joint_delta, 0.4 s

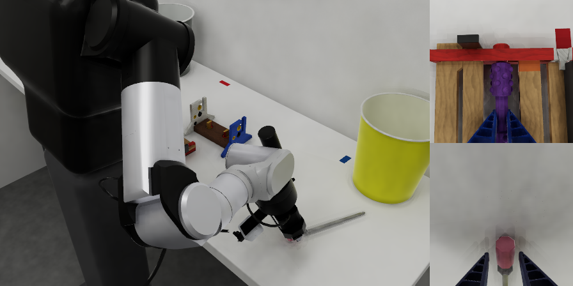R joints 24 -42 2 -122 -23 62 130, 229 -398 21, 29 -12 -95, 37 93 0, 32. L joints -59 62 -97 -115 54 27 101, 222 88 25, -1 -50 -87, -100 2 0, 13. Camera -364 -746 822, 54 56 -62, 72 -70 -1

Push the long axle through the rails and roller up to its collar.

R490504506515504495498472 L500500500500500500500487
